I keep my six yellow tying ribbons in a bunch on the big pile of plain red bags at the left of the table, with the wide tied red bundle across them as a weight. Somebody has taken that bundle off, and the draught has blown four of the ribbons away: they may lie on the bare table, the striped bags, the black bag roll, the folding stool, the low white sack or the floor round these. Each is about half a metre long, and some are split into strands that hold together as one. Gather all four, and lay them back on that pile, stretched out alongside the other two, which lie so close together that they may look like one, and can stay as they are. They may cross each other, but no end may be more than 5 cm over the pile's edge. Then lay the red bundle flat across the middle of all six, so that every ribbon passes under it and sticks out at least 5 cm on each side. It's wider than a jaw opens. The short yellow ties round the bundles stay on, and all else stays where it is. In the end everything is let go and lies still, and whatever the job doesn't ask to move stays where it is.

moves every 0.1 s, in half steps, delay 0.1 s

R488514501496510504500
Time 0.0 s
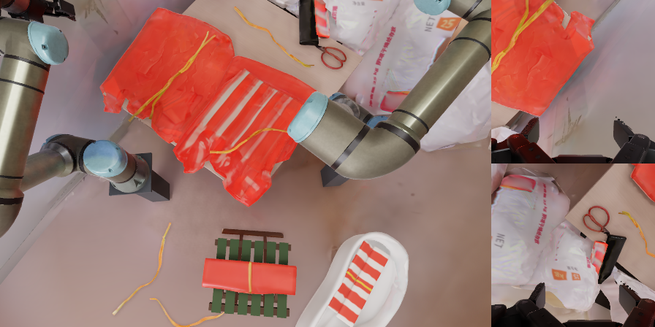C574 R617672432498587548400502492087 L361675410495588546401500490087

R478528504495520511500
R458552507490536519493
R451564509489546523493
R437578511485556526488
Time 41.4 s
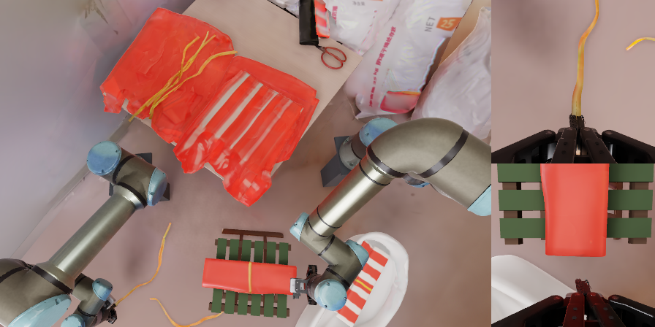C574 R553785218500600500507500600001 L346860184500600500575500434002

L472388592500540500497
L470382596500540500497
L471376602500542502497
L471376604498542502497
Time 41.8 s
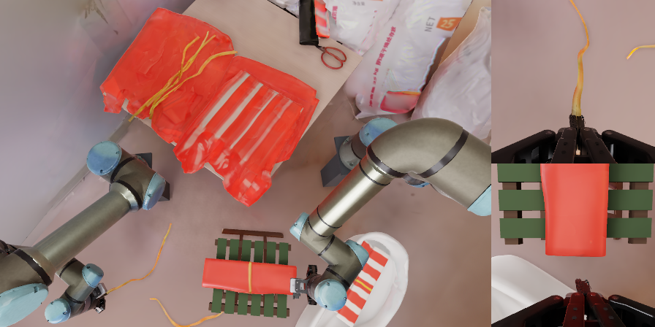C574 R553785218500600500507500600001 L341841201501600500558500419002

L469376602498544502497
L469378604498542500497
L471378604500544500497
L474378606500542500497
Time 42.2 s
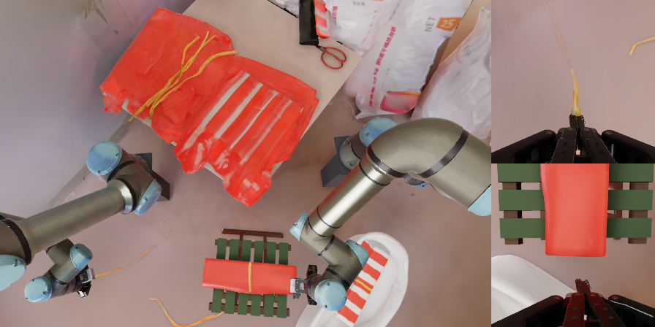C574 R553785218500600500507500600001 L337819220500600500534500406002

L473378604500544500497
L474378606500542500497
L474378606500544500497
L474378606500542502497
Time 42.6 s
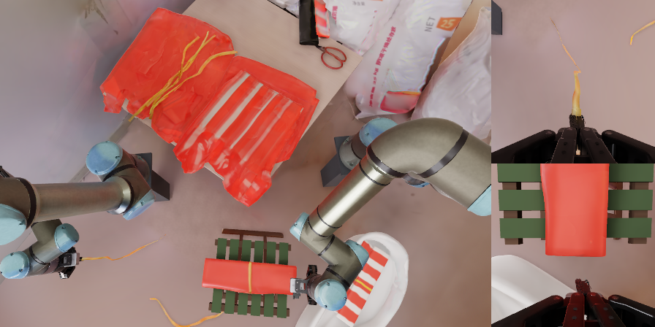C574 R553785218500600500507500600001 L332797239500600500508500400002

L475378605500542502497
L476378607500542502497
L478378609500544500497
L478380609500544500497
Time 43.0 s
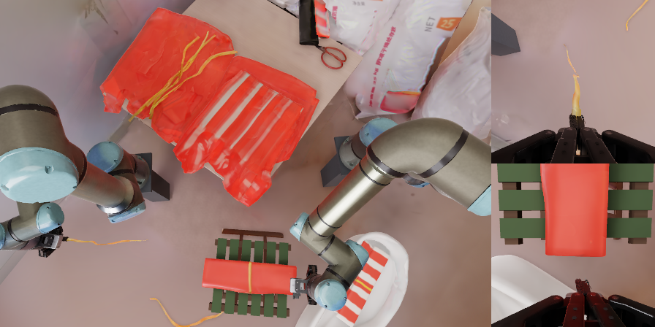C574 R553785218500600500507500600001 L328777256500600500485500401002

L480380607500542500497
L480380607498542502497
L482380609498542502497
L482378609500544502497
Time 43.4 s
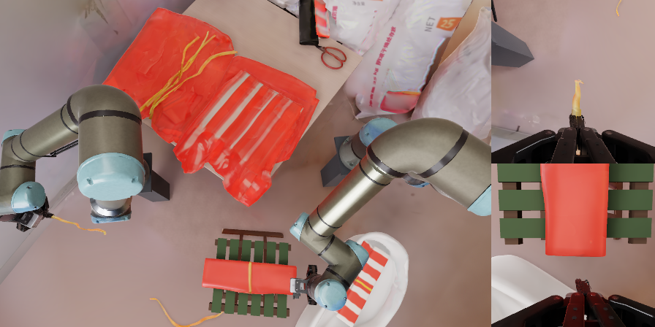C574 R553785218500600500507500600001 L325753278500600500456500410002

L484378610500542500497
L486380610500542500497
L492382612500542500497
L494382611500542500497
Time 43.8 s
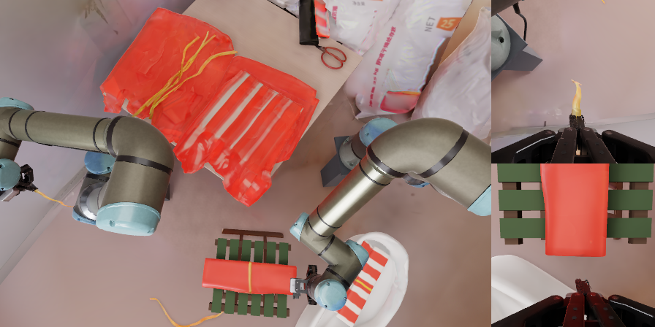C574 R553785218500600500507500600001 L322732298500600500433500426002

L500380613500542500497
L504380612500542500497
L510380612502544502497
L516382611502544502497
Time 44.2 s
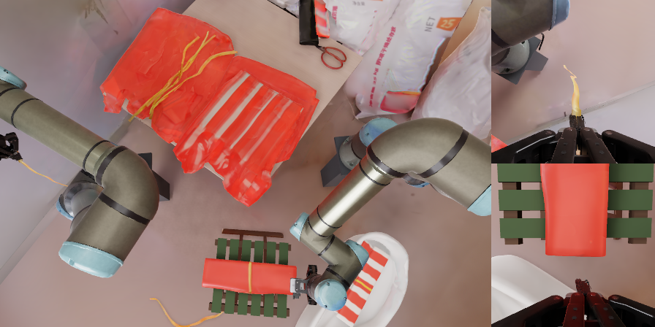C574 R553785218500600500507500600001 L322710318500600500416500446002

L524384610500542500497
L530382609500542500497
L540384606500542500497
L548384605500544500497
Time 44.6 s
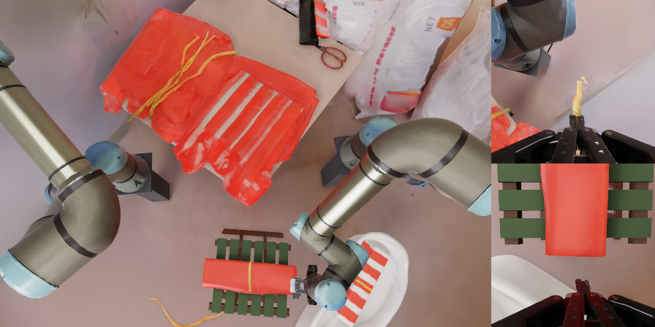C574 R553785218500600500507500600001 L327689337500600500404500470002

L560388602500542500497
L565390599500542500497
L581398594500542500497
L591404591500542500497
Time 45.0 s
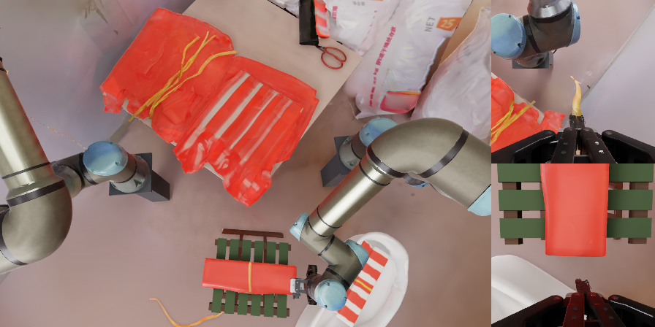C574 R553785218500600500507500600001 L337668356500600500400500497002

L610420584500542500497
L619432579500542500497
L636456565500542500497
L643470557500542500497
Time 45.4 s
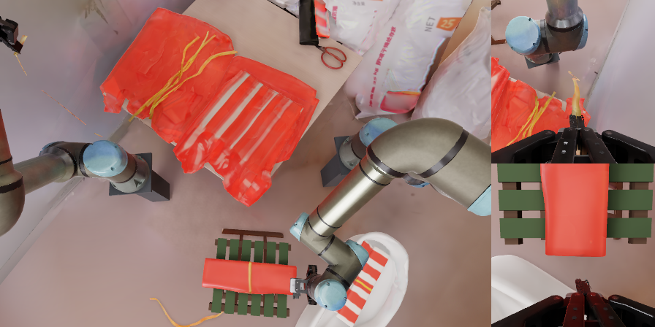C574 R553785218500600500507500600001 L357654371500600500403500524002

L652494544500542500497
L655506539500542500497
L648530542500540500497
L636544549500538500497
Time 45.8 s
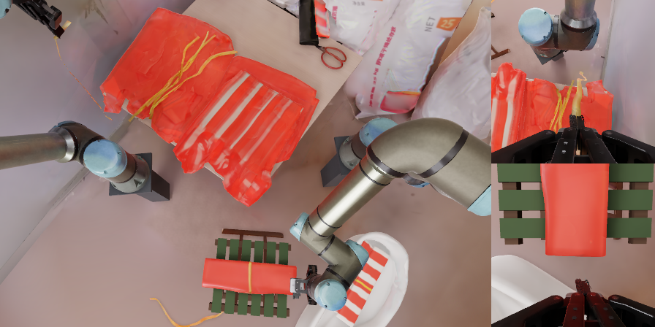C574 R553785218500600500507500600001 L384653379500600500412500548002

L615564560500522500497
L604576565500510500497
L585592575
L573600578
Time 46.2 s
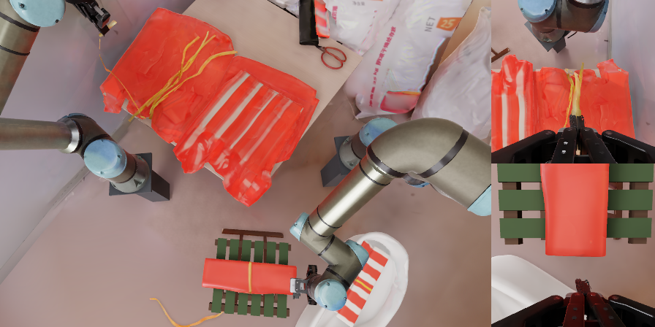C574 R553785218500600500507500600001 L405665390500600500420500559002

L564606583
L561608582
L562608584
L561608582
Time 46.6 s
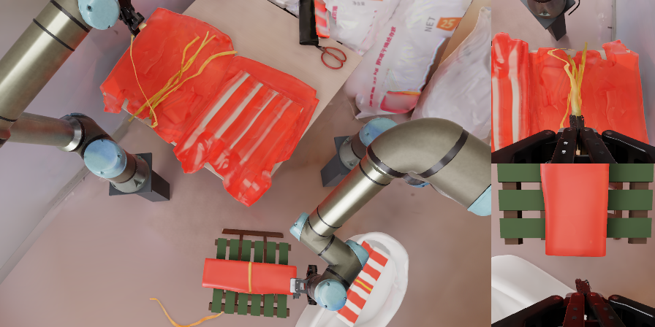C574 R553785218500600500507500600001 L417684405500600500420500559002

L562608584
L559608582
L560608584
L559608582
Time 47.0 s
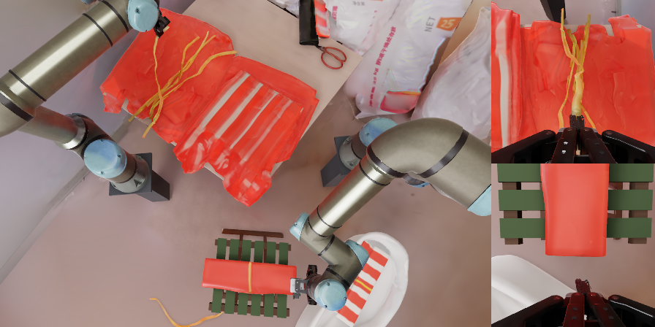C574 R553785218500600500507500600001 L428703420500600500420500559002

L560610584
L559608582
L559610582
L562606584
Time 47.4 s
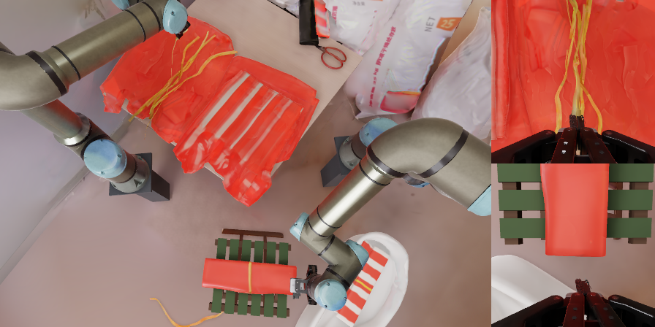C574 R553785218500600500507500600001 L439723435500600500420500559002

L562608584
L562606584
L561606582
L562608584
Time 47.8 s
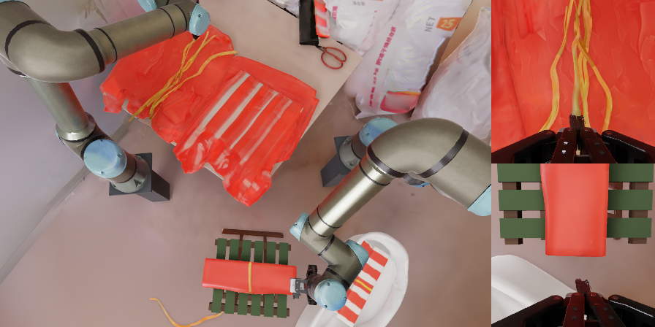C574 R553785218500600500507500600001 L450742450500600500420500559002

L557602578
L553596575
L543574558
L533558545
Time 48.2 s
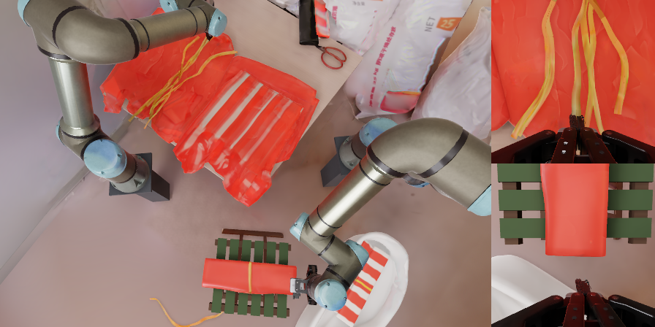C574 R553785218500600500507500600001 L460760463500600500420500559002

L519528524500500500527
L512512515500500500527
L505500506500500498527
L502500502500500500515
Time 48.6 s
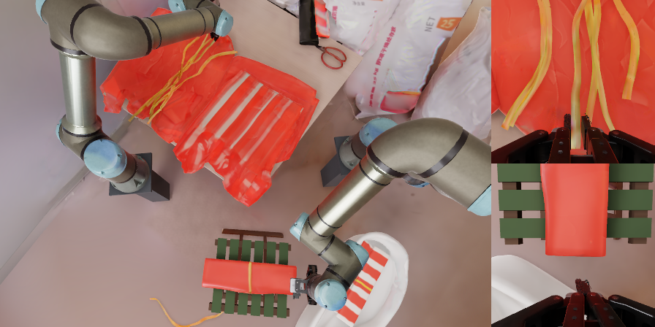C574 R553785218500600500507500600001 L463765468500600500420500560021

hold
hold
hold
hold
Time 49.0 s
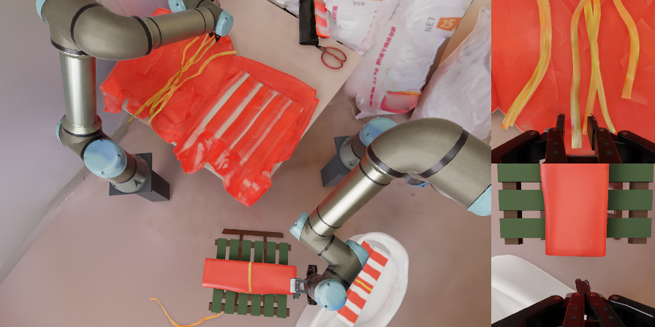C574 R553785218500600500507500600001 L463765468499600500420500560029

L499476494500496498500
L499452488500492498500
L496416464500488500500
L494400442500486500500
L490392413500482500500
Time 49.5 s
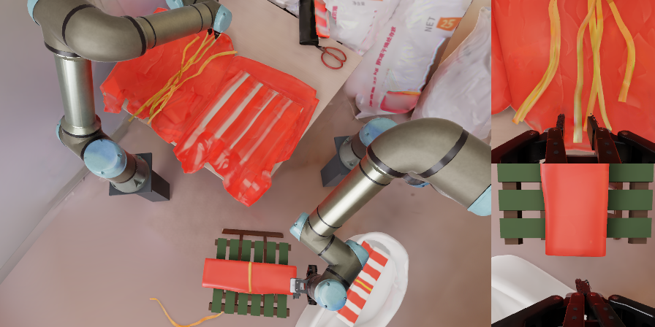C574 R553785218500600500507500600001 L463756464500600500417500555029

L489396397500480500500
L488416375500480500500
L487432365502482500500
L483456351502480500500
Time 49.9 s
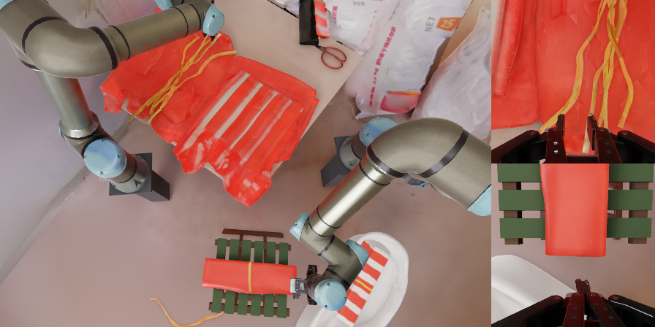C574 R553785218500600500507500600001 L461739445500600500411500545029

L483466347500480500500
L483482343500478500500
L483490343500480500500
L483496343500480500500
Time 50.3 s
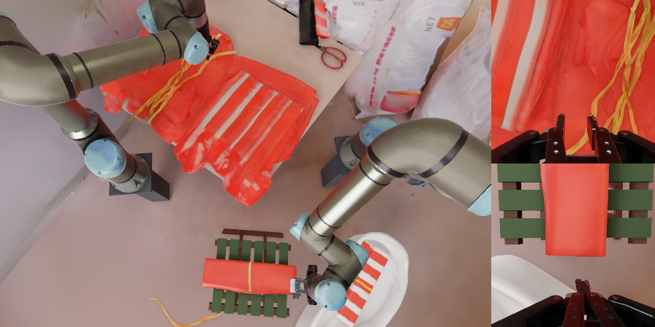C574 R553785218500600500507500600001 L458734417500600500406500533029

L483500343500480500500
L483504343500480500500
L482508341500480500500
L482510341500480500500
